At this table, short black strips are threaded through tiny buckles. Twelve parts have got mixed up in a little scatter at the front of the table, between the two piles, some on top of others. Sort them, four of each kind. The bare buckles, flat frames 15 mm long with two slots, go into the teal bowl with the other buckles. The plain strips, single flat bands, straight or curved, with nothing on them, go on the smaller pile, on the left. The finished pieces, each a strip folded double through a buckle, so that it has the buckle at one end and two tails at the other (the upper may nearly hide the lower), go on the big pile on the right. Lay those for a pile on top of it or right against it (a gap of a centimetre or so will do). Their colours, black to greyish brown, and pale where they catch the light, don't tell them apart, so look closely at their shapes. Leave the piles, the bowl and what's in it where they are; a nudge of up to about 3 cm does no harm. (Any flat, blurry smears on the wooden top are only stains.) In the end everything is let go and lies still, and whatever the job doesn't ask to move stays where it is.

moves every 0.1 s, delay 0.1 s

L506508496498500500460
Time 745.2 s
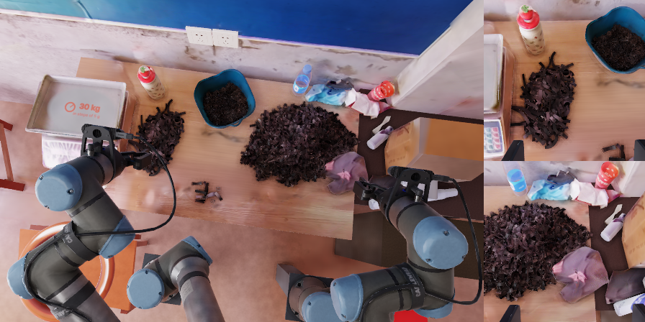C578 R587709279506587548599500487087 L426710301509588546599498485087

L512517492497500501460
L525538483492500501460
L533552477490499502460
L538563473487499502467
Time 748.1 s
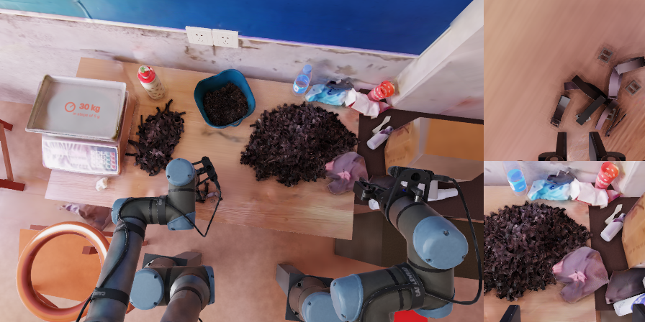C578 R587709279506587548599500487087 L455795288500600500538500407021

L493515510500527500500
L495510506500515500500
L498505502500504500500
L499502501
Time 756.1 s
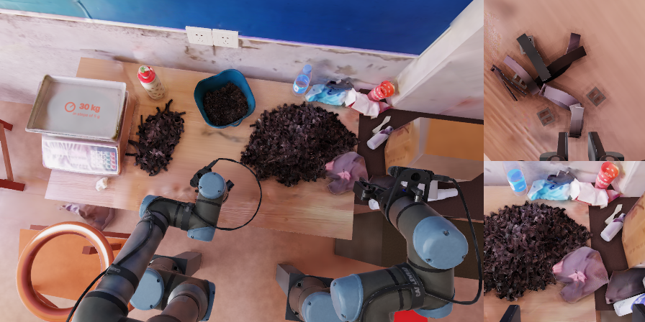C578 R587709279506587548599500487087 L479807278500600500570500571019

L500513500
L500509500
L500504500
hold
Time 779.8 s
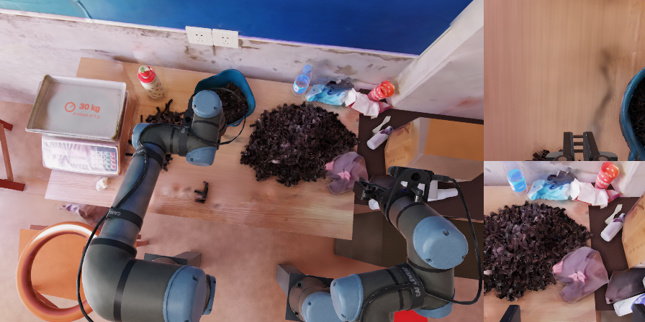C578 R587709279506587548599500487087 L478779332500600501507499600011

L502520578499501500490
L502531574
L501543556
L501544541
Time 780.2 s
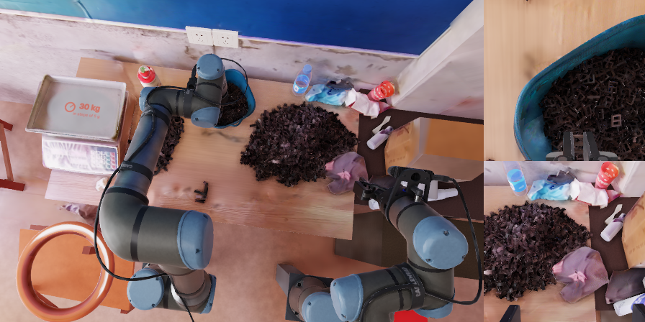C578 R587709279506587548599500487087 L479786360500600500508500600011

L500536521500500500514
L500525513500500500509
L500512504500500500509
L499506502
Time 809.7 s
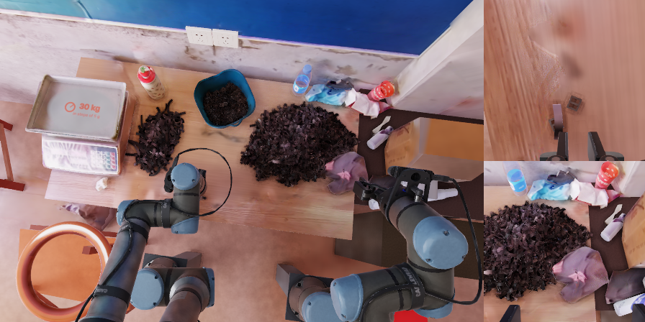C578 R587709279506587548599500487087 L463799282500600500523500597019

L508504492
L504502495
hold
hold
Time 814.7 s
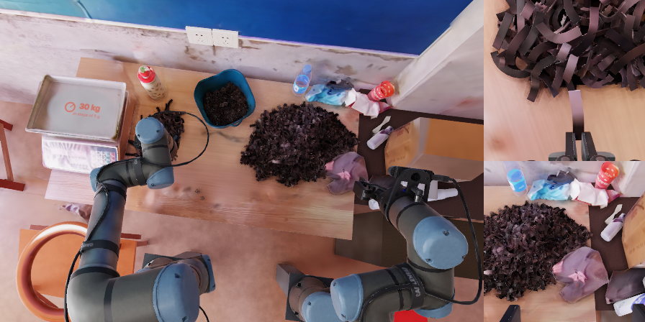C578 R587709279506587548599500487087 L434794317500600500542500591008

L465518543500504500492
L477516527500502500514
L485512518500501500514
L494506507500500500514
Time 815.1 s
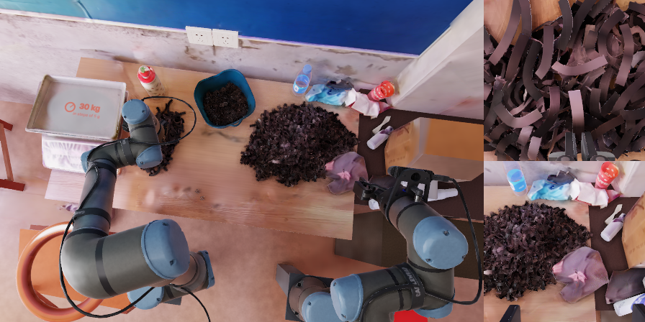C578 R587709279506587548599500487087 L423801330500600499546500589012

L496502503501500500505
hold
hold
hold
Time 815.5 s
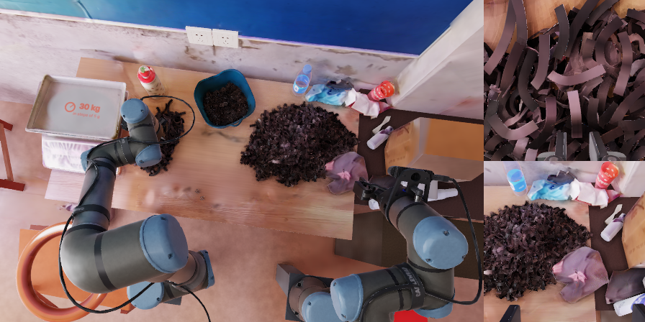C578 R587709279506587548599500487087 L422802331500600500546500589022

hold
L505493493500501500500
L510488486
L526483466500504500500
L536484451500506500500
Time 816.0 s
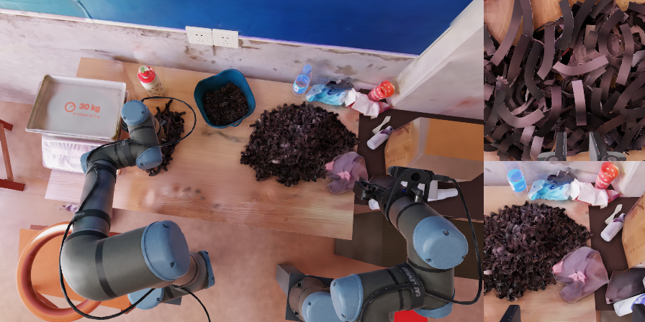C578 R587709279506587548599500487087 L424799328500600500547500588022

L546489438500507500500
L545494438500507500500
L546502438500506500500
L545505438500507500500
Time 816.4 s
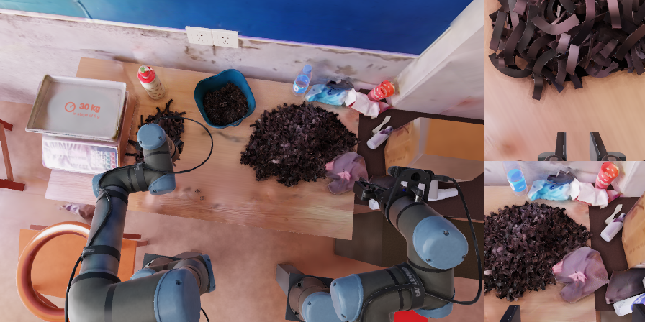C578 R587709279506587548599500487087 L439795308500600500554500584022

L541511444500506500500
L536512451500506500500
L525512467500503500500
L517510477
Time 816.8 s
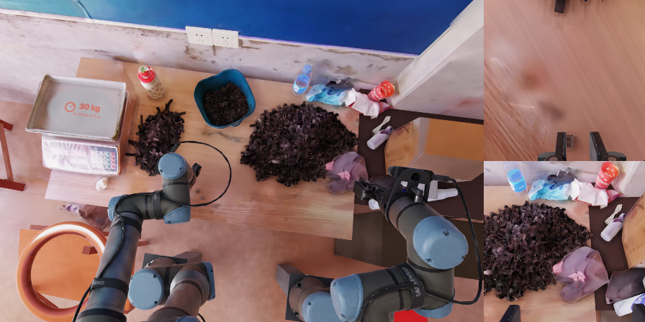C578 R587709279506587548599500487087 L453799288500600500560500580022

L507506491
L503502496
L500500500
hold
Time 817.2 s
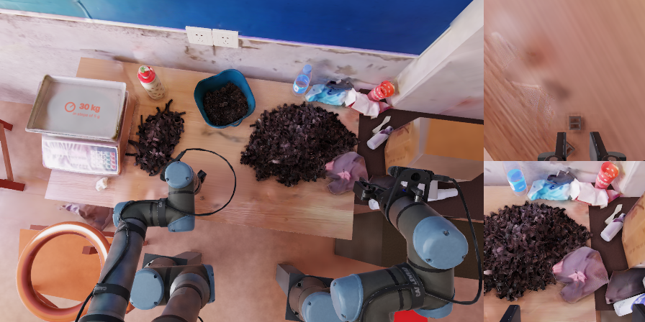C578 R587709279506587548599500487087 L456801284500600500560500580022

L500506500
L500512500
L500520500
L500523500
L500523499
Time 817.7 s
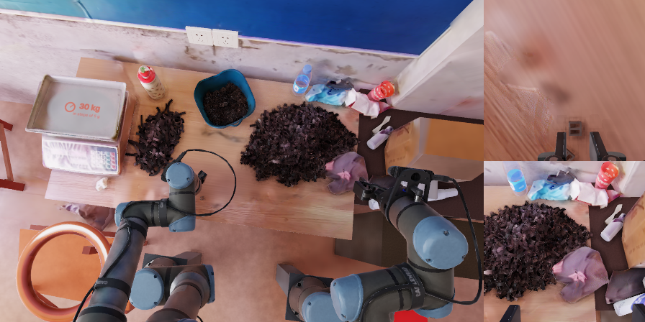C578 R587709279506587548599500487087 L456805285500600500560500580022

L500520499
L500513499
L500509500
L500504499
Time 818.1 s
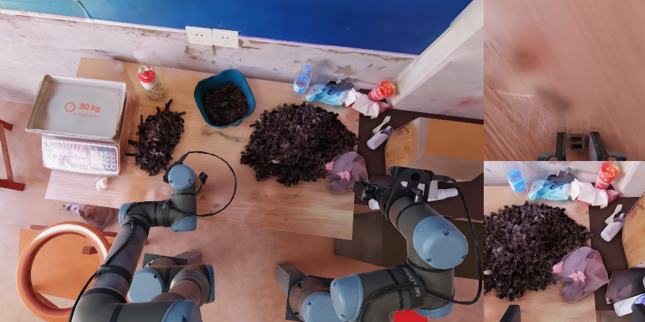C578 R587709279506587548599500487087 L456811285500600500560500580022

L500502499
hold
hold
L500500500500501500478
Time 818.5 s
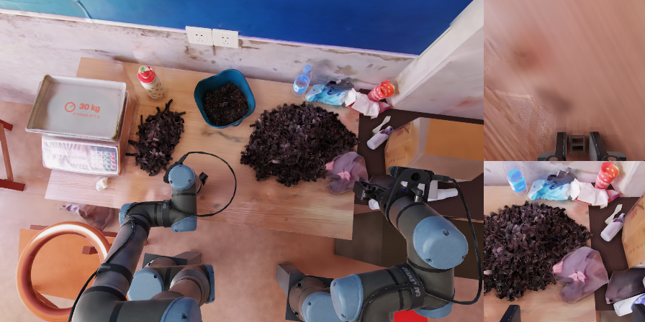C578 R587709279506587548599500487087 L456812284500600500560500580022

L500500500500501500478
L500500500500500500479
L500500500500500500489
L500496500500500500489
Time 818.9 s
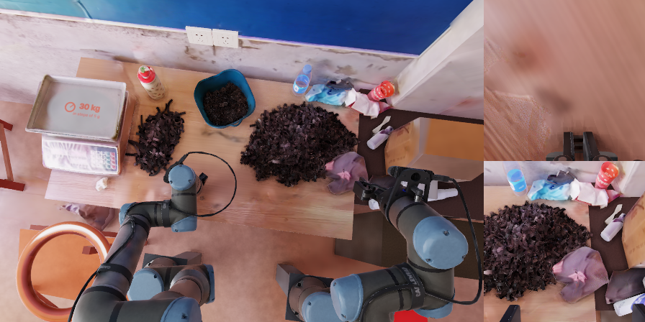C578 R587709279506587548599500487087 L456812284500600500561500579011

L500492500500500500489
L500482501
L500474501
L500467501
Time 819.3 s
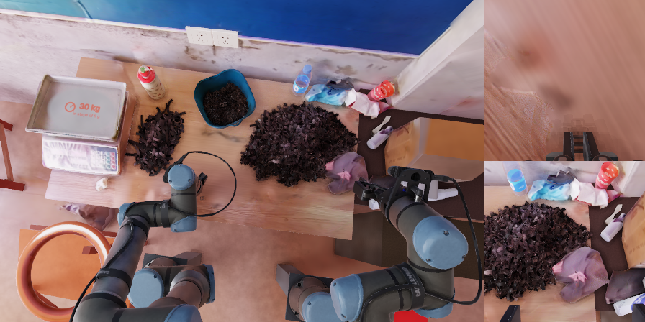C578 R587709279506587548599500487087 L456808284500600500561500580011

L500465501
L500471501
L500477501
L500489501
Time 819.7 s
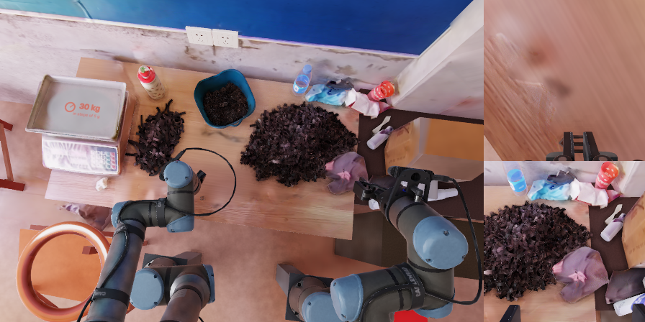C578 R587709279506587548599500487087 L456797284500600500561500580011

L500495502
hold
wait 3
L503493509500499500490
L506487518500498500490
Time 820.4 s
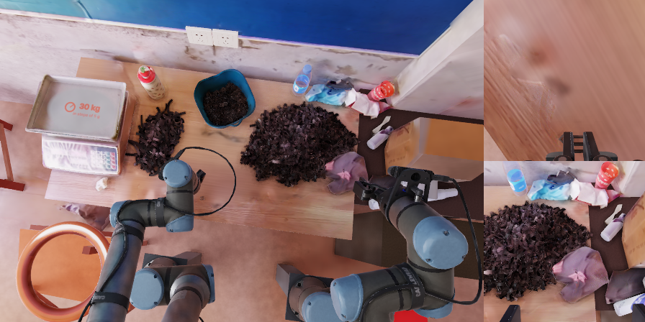C578 R587709279506587548599500487087 L456795285500600500560500580011

L514475540500495500490
L520469556500492500490
L525466570500491500490
L525470570499491500490
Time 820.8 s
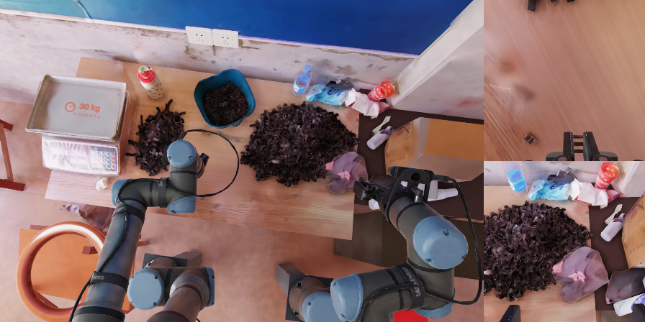C578 R587709279506587548599500487087 L461786300500600501555499584011

L526476572499491500490
L526480573499491500490
L527488574500491500490
L526493575500491500490
